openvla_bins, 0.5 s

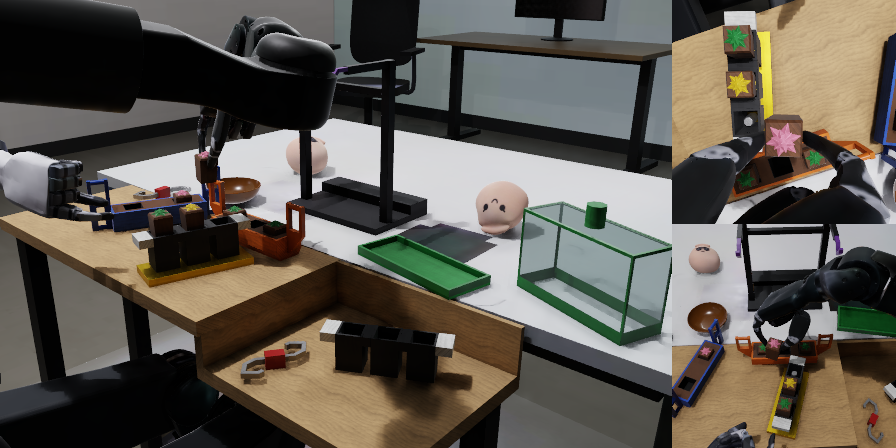R -195 -96 1040, -25 94 23, -48 -32 82, 26, tips -4 94 169, -4 139 184, -15 93 120, -33 96 122, -55 97 119. L -327 -22 976, 85 15 50, 43 35 -83, 45, tips -1 105 160, -1 172 167, 8 104 106, 27 105 107, 46 109 110. Camera 418, -1 -94 -34

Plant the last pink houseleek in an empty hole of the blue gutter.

90 103 160 132 127 147 46 128 128 128 128 128 128 128 128 128 128 128 128 128 128 128 128 128 128 128 128 128 141 128 128 128 128 128 128 128 128 128 128 128 128 128 128 128
